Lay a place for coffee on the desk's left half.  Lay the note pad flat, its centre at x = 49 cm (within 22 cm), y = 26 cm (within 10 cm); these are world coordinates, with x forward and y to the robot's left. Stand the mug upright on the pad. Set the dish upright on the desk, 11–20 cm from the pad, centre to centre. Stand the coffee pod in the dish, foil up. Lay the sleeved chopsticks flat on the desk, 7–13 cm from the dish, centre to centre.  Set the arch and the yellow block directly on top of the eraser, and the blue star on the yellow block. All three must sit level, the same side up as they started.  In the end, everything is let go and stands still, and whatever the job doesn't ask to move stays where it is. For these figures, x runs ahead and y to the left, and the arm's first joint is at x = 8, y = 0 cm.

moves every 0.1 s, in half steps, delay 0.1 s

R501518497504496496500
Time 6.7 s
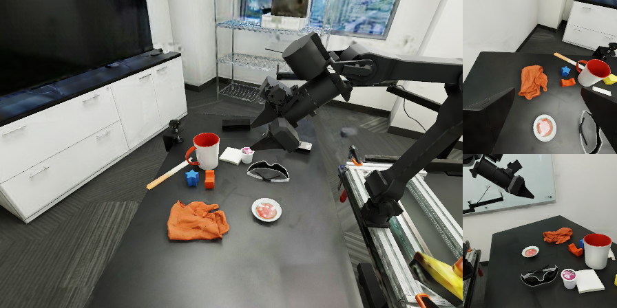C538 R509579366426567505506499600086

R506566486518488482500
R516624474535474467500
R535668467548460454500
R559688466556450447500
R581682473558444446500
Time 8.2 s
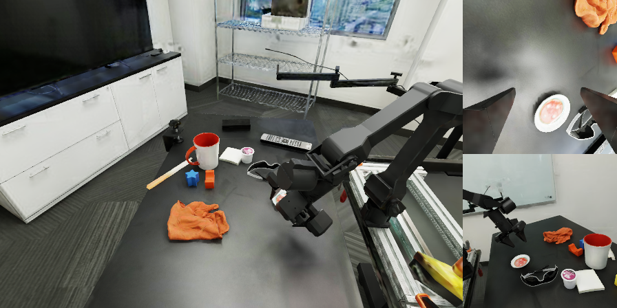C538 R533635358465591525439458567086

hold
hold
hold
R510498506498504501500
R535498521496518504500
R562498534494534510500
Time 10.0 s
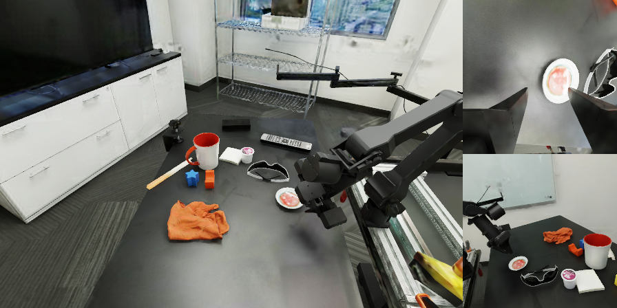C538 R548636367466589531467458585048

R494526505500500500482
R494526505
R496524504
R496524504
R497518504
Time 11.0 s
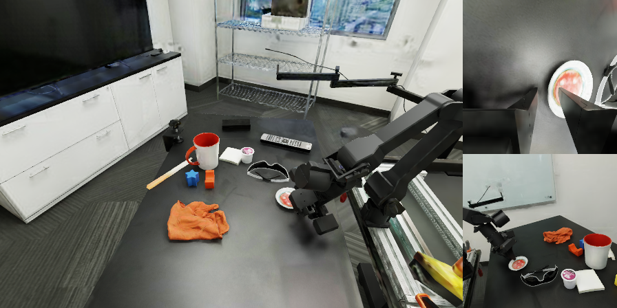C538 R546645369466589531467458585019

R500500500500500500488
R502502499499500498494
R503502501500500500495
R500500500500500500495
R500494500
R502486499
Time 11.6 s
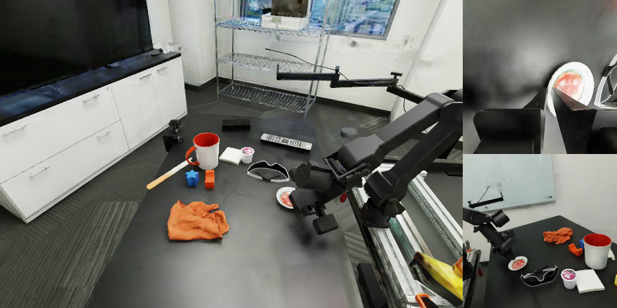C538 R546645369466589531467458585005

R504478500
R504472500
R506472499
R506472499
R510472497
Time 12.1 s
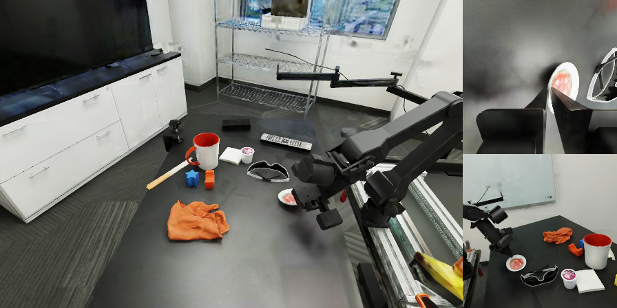C538 R548639369467589531467458585003

R512472496
R510476497
R508480498
R502488499
R500494500
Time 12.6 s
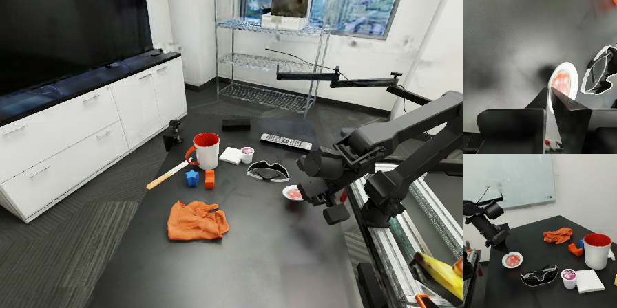C538 R550634368467589531467458585003

hold
hold
R490496489500492500497
R468494462500474500497
R443490421498448501497
R428490382498428501497
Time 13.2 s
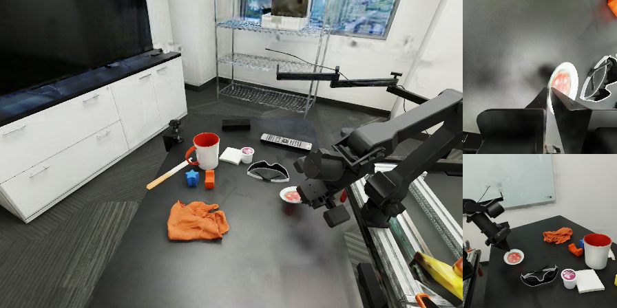C538 R545633361462589524453459578003

R429492350501418502497
R444496334501416502497
R463500335499422503497
R480502362499436503497
R495504409501460502497
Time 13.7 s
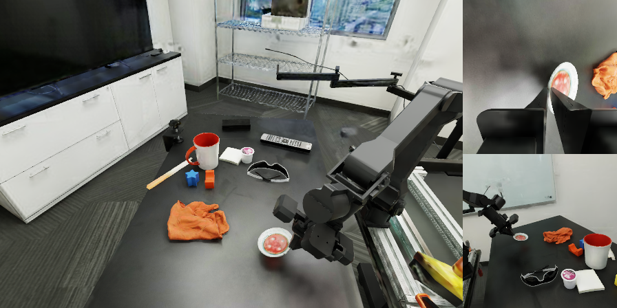C538 R533633326455589497416459536003

R497502463501484502497
R499500494
hold
hold
hold
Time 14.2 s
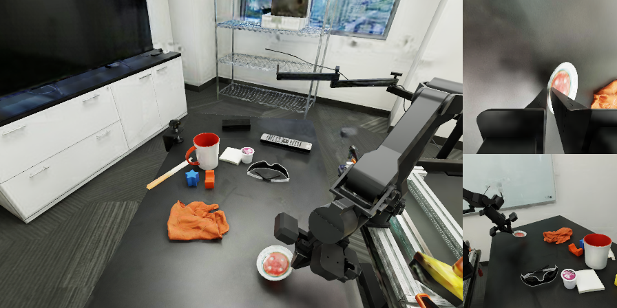C538 R533634318455589492413458525003

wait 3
R499508498
R499516498
R502524499
R500526500
R500528500
R498528501
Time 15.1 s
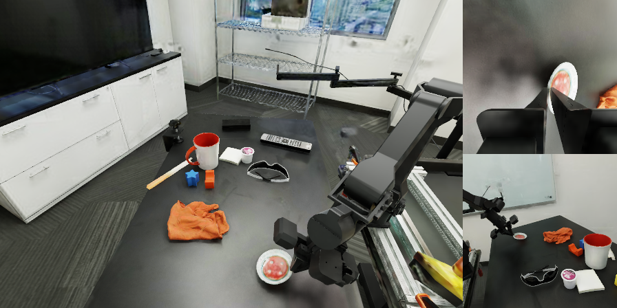C538 R533639318455589492413458525003

R500528500
R500526500
R501518502
R501514502
R502514499
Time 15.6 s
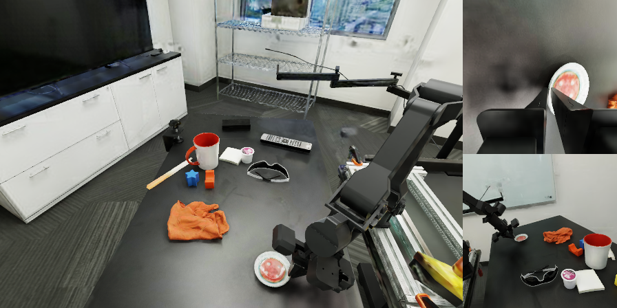C538 R533643318455589491413458525003

R501510502
R501504502
R503504501501500497522
R503504501501500497522
R504506503502500499518
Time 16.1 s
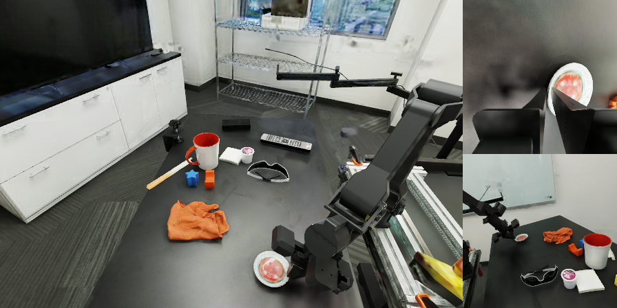C538 R533645318455589492412459525026

hold
hold
hold
hold
R502492499
R503484501
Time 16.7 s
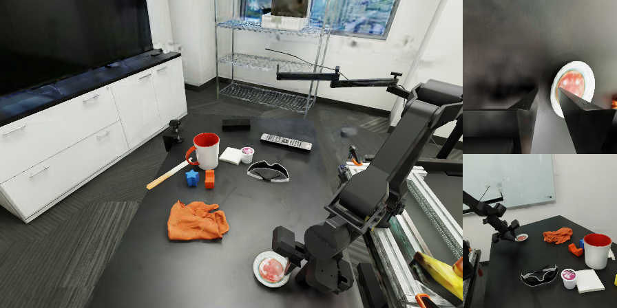C538 R533645318455589492413458525025

R504476500
R505474502
R507472501500500500522
R506472499499500498522
R504476500498500501539
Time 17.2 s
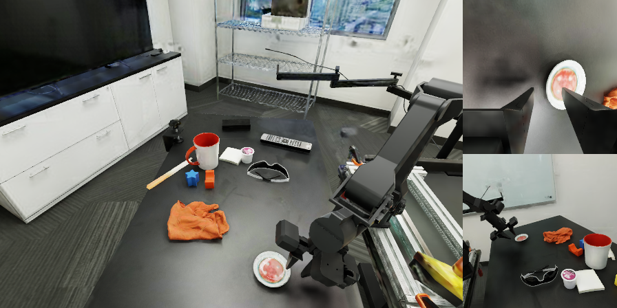C538 R534639319455589492412458525043

R504480500498500501526
R503490501500500500516
R500496500
hold
hold
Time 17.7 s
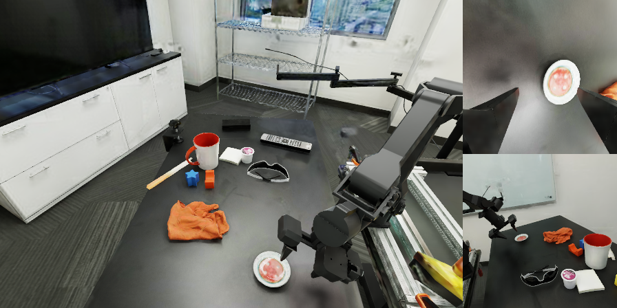C538 R535636319455589492413458525076

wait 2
R495498503498504501500
R481496516496516497500
R461492533492534497500
R443488551487550497500
R428486571485564496500
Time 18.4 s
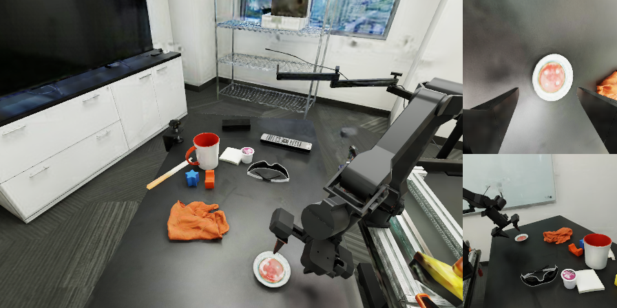C538 R528635324455589497419461544076

R419484594482576496500
R418482617479586497500
R419484639478594500500
R428484656477600503500
R442488674477602503500
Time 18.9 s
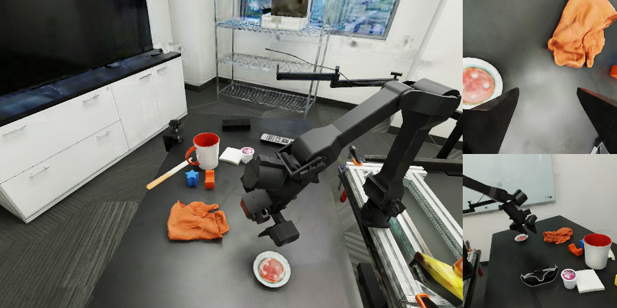C538 R510631351460591513466472590076

R459490686476604505500
R478490690477602507500
R499492691480598510500
R516496680482592509500
R530500664485584510500
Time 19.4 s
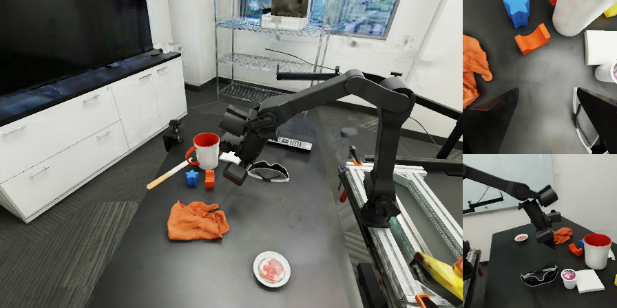C538 R503630397473592527551490585076

R537498642489572510500
R538500617490560507500
R533500584494544505500
R521502550496526504500
R507502519498510501500
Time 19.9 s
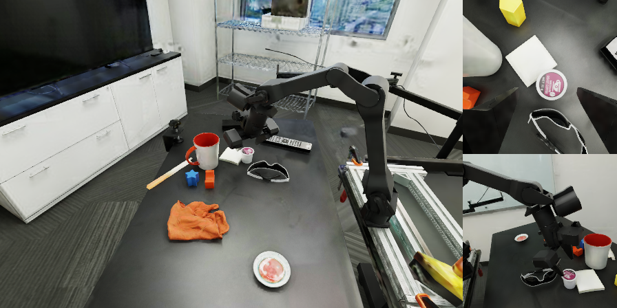C538 R512630427484593532588499547076

hold
hold
hold
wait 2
R498506501
R500514500497498499500
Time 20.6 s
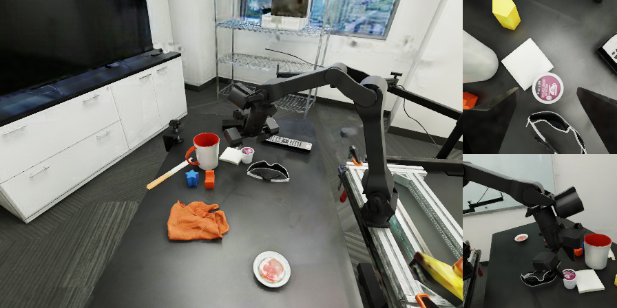C538 R512630428484594531589500546076

R499520503495498498500
R501526502493498495500
R498526505
R498526505
R496524504
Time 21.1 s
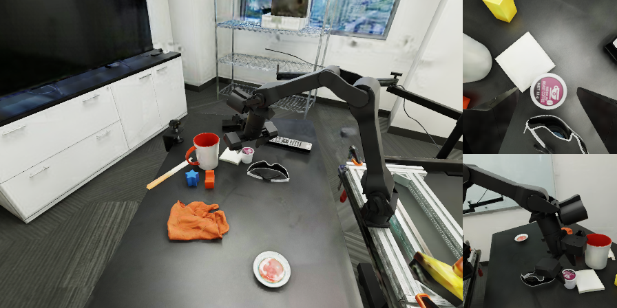C538 R512636429486595528589500546076

R497524504
R499518503
R500514504
R499508503497500499462
R500504500497500499462
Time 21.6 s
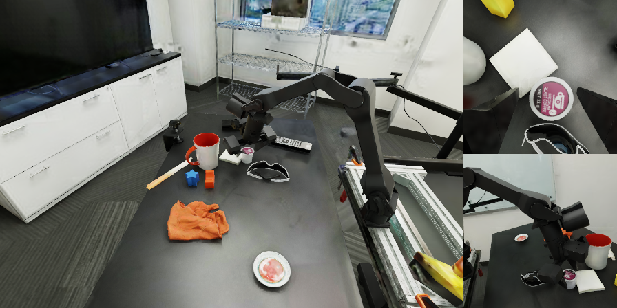C538 R511640430486595527589500546061

R500498500500500500477
R501498502502500499495
R502500499500500500495
R500500500500500500494
R500494500500500500504
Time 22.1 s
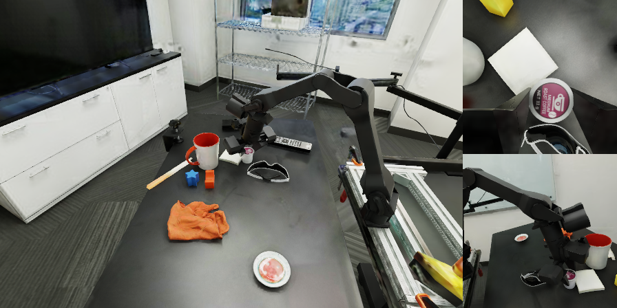C538 R511640430486595527589500546044

R500486500
R500480500
R500474500
R500474500
R500472500
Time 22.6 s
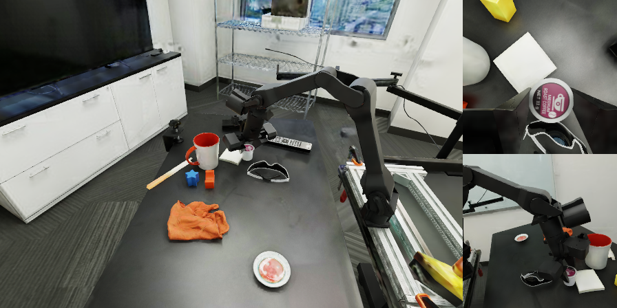C538 R511636430486595527589500546044

R502474499
R500472500
R500474500
R500474500
R500472500
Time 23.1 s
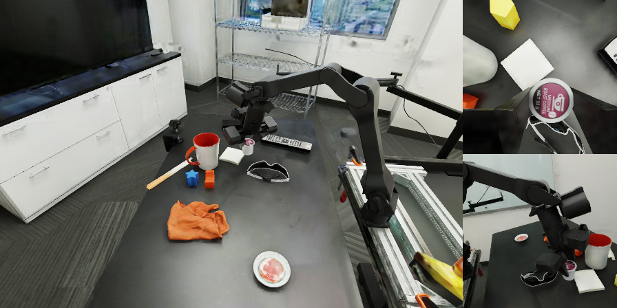C538 R511629430486595527589500546044

R502472499
R500472500
R500474500
R500478500
R500480500
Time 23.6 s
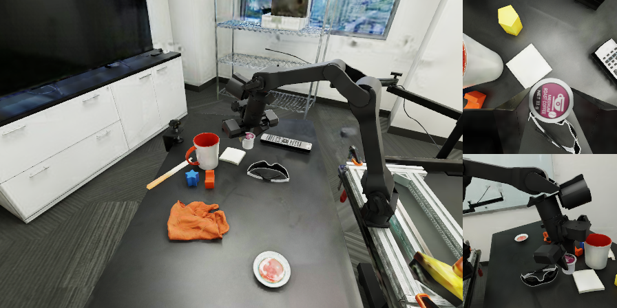C538 R511623430486595527589500546044

R500490500
hold
hold
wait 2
R496500491500494500500
R479502463500482500500
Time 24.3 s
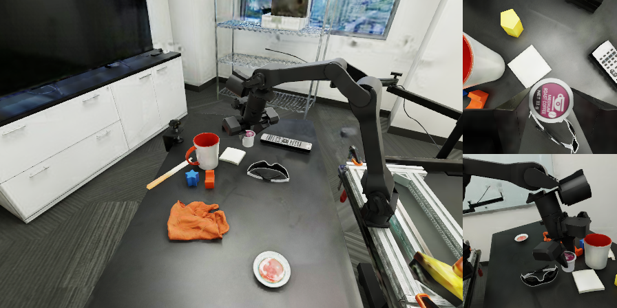C538 R511622430486595527589500546044

R463508420499464498500
R451512379498444496500
R449516344498430496500
R456518318499418498500
R471520298499410498500
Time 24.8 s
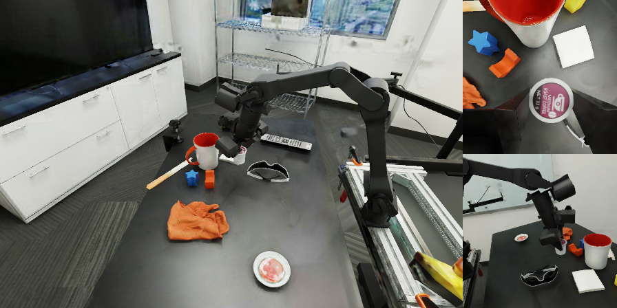C538 R501624403478596518562499579044

R492522287501404497500
R518524285502402499500
R540524294501404502500
R557524310501408502500
R572524335501414502500
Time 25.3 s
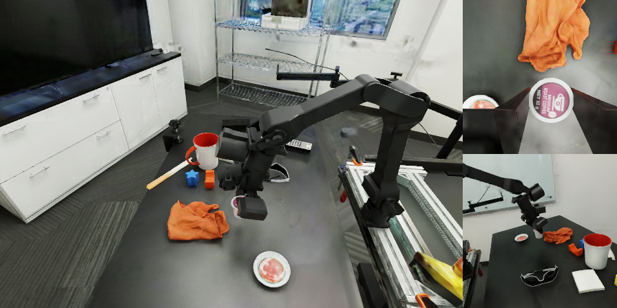C538 R506630346472596493476500597044

R576520361501422502500
R572518393498436501500
R556512425498454501500
R535508458499472503500
R513502485501490502500
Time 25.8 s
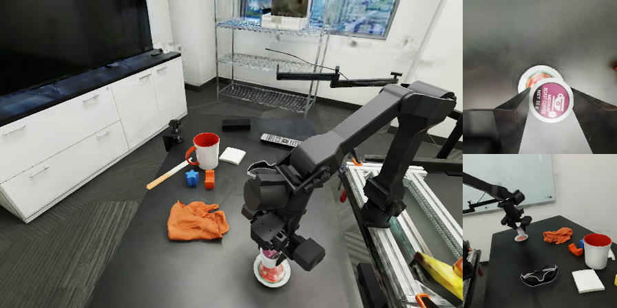C538 R521633321478595479432500573044

hold
hold
hold
hold
R500508500
R500516500
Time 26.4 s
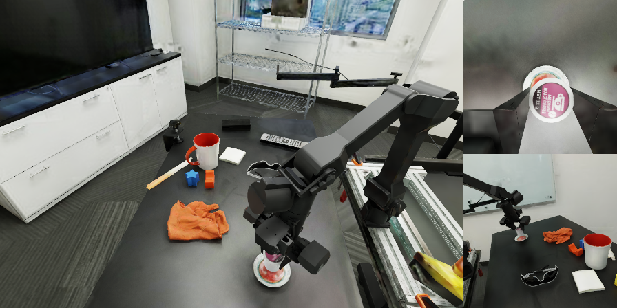C538 R521633321478595479431500573044

R500522500
R500524500
R500516500
R502512499
R500508500
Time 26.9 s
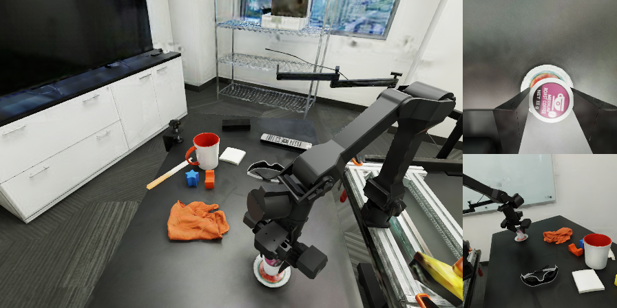C538 R521638321478595479431500573044

R500506500
hold
R502502499500500500522
R502502499500500500522
R501502502500500500514
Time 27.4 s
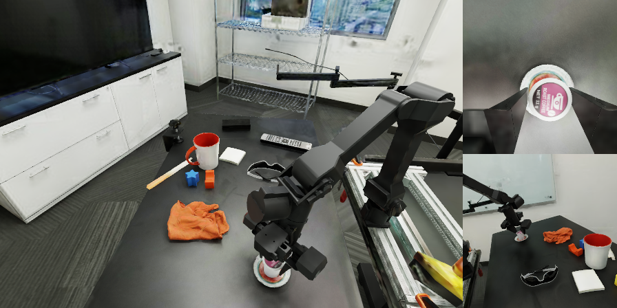C538 R521639321478595479432500573068

R500500500
hold
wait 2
R501494502
R503488501
R504482503
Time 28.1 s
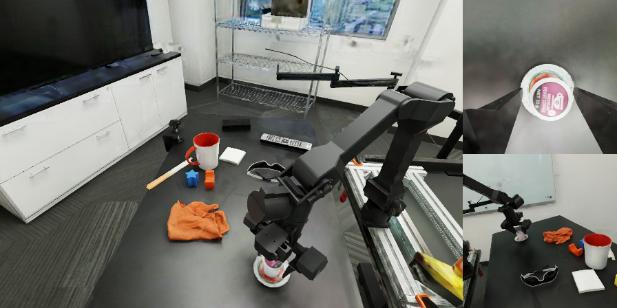C538 R522638321478595480432500573066

R504478503
R503476505
R502476504
R502476504500500500511
R504476503500498500511
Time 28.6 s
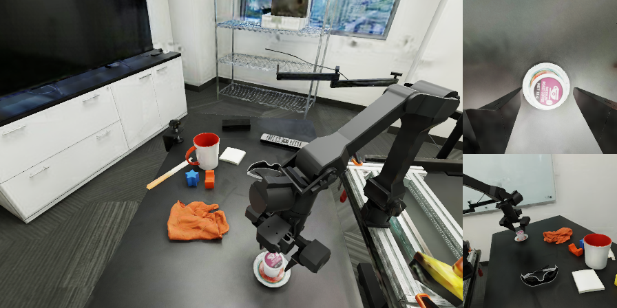C538 R522633322478595480432500573069

R504480504500498500514
R503482501500500500507
R500490500500500500505
R500496500
hold
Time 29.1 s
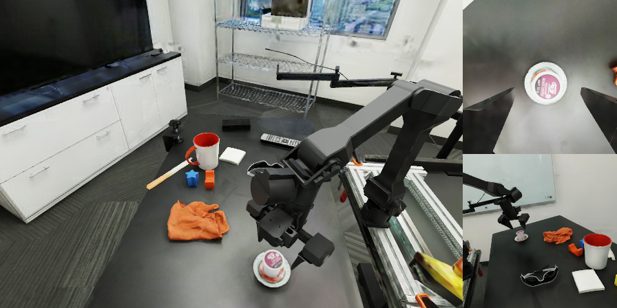C538 R523629323478595480431500573086

hold
R494500505500504500500
R474500524500512500500
R447496551498524501500
R425496582498536501500
R411498614500544500500
R406500643500552500500
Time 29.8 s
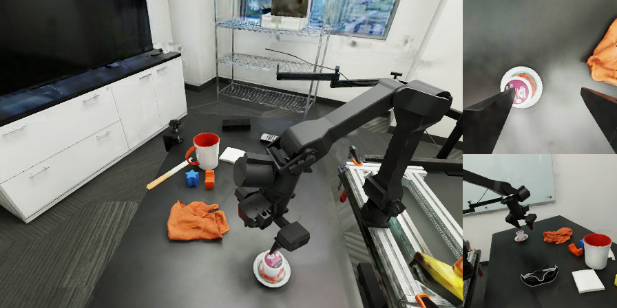C538 R509629338474595485449500586086

R412504673500558500500
R424508697500560500500
R443512714500562500500
R468514724501562502500
R494516720499560503500
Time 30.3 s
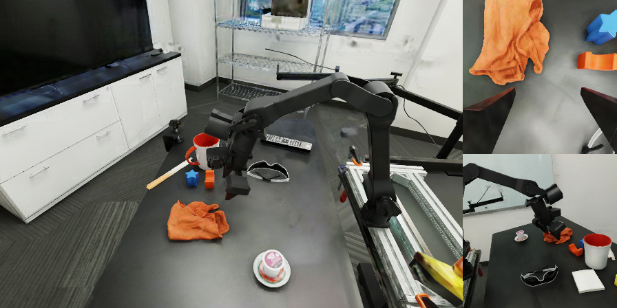C538 R493632387470595500500500600086

R516518711498556501500
R530518691500548500500
R537518656500540500500
R537514614500530500500
R524510566500518500500
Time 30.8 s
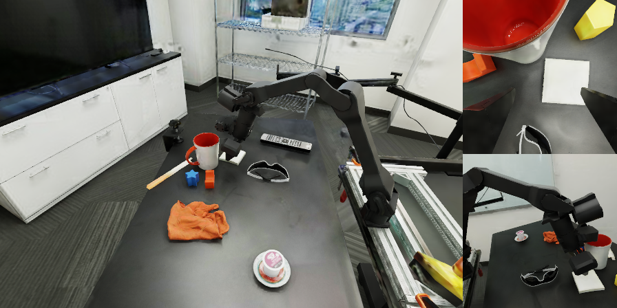C538 R500637430472595512539500592086

R511504526500506500500
hold
hold
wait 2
R496504500
R496512500
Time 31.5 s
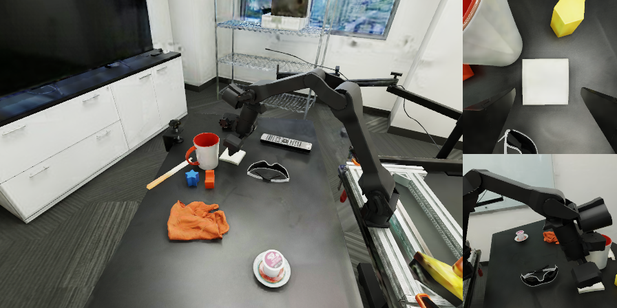C538 R501637433473595513541500591086

R494516501
R492522502
R494524501
R494524501
R496522504
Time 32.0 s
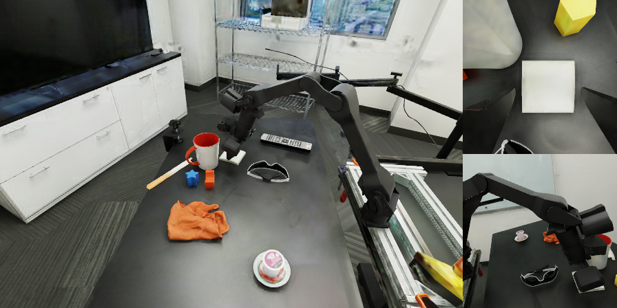C538 R499642433472595512541500591086

R495520503
R496516502
R497512504
R499506503
hold
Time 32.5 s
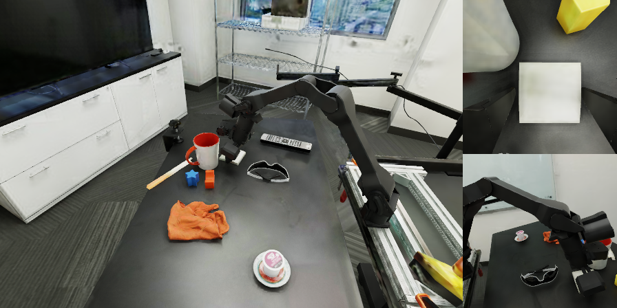C538 R498646434473595512541500591086

R500500500500500500480
R500500500500500500480
R500500500500500500492
R500500500500500500494
R500498500500500500494
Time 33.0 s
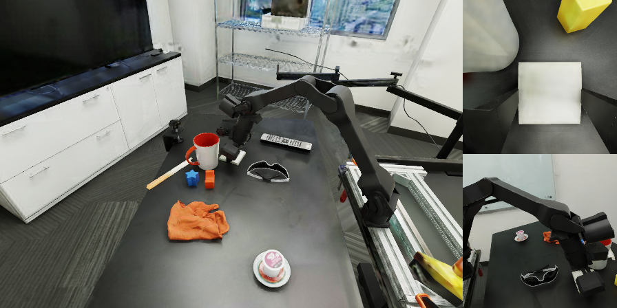C538 R498646434473595512541500591072

R500500500500500500494
R500492500500500500504
R502486499
R500478500
R500474500
R500472500
R500470500
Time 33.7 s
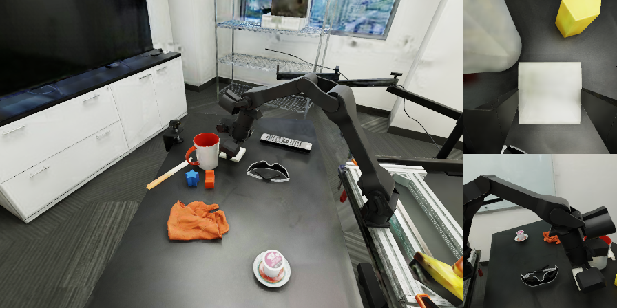C538 R498641434473595512541500591072

R502470499
R501472497
R502472499
R500470500
R500470500
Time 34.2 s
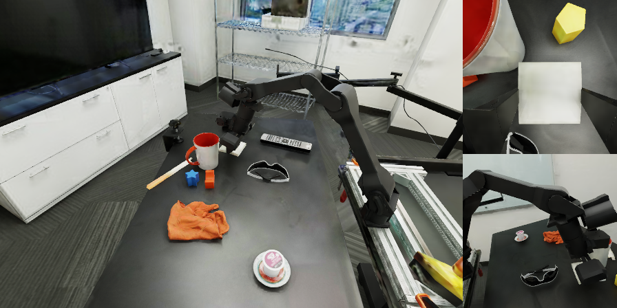C538 R498635434473595512541500591072

R500470500
R500472500
R500472500
R500472500
R501472497
